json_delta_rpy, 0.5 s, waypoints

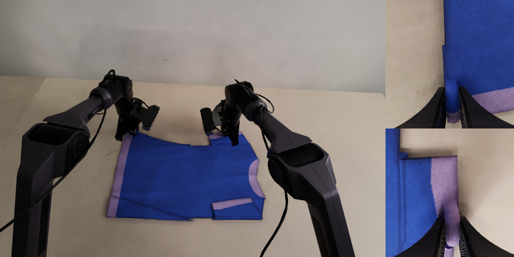R 495 -95 17, 13 3 -99, 97 23 13, 12. L 477 226 16, 1 0 -100, -97 23 -1, 12. Camera 9 -12 708, 58 4 -81, 7 -100 0

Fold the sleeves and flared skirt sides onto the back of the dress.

{"right": {"position": {"x": -14.3, "y": -2.2, "z": 47.0}, "rotation": {"roll": -1.9, "pitch": -2.6, "yaw": -0.7}, "grip": 0.10}, "left": {"position": {"x": -13.6, "y": -1.0, "z": 50.7}, "rotation": {"roll": 3.6, "pitch": -3.7, "yaw": 1.0}, "grip": 0.10}}
